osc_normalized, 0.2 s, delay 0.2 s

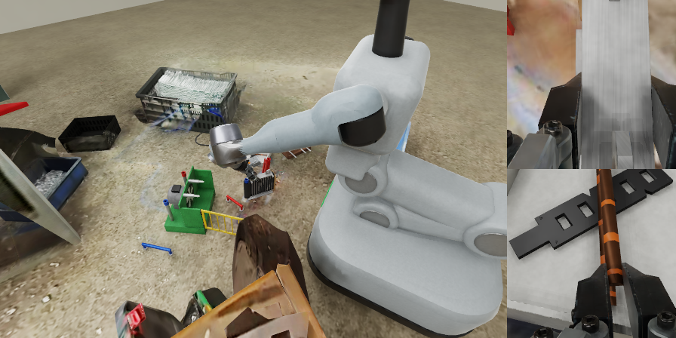R 470 -303 42, 68 26 -69, 36 -93 1, 9. L 374 -29 108, -36 -44 -82, -77 63 0, 29. Camera -36 773 1090, 34 -62 -71, -88 -48 0

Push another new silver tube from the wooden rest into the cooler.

[-0.002, -0.001, -0.003, 0.000, 0.000, 0.000, 0.61, 0.000, 0.000, 0.000, 0.000, 0.000, 0.000, 1.00]
